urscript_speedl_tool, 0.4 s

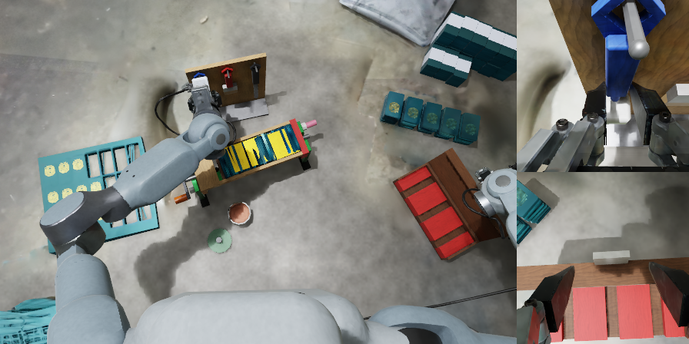R 632 1094 214, 39 90 21, 47 0 -88, 65. L -163 1120 514, -16 70 70, 97 0 23, 20. Camera 1329, 0 97 23, 100 0 0

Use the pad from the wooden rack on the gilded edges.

speedl(in_tool([0.000, 0.000, 0.000, 0.00, 0.00, 0.00]), a=5) # right
rq_move(90) # right
speedl(in_tool([0.000, 0.000, 0.000, 0.00, -0.01, -0.01]), a=5) # left
rq_move(141) # left
